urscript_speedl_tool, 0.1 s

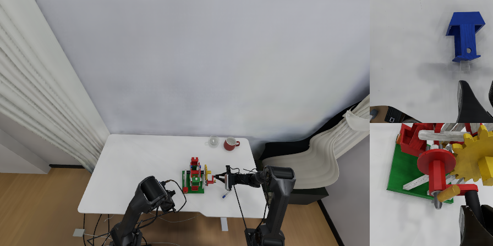R 229 966 394, -77 55 31, -1 -50 86, 12. L -119 1032 303, -22 86 45, 90 0 44, 23. Camera 1103, 2 75 66, 100 -2 0

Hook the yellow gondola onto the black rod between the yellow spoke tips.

speedl(in_tool([-0.003, -0.004, 0.001, 0.00, 0.00, 0.00]), a=5) # right
rq_move(255) # right
speedl(in_tool([0.003, 0.003, 0.002, 0.00, 0.00, 0.00]), a=5) # left
rq_move(193) # left
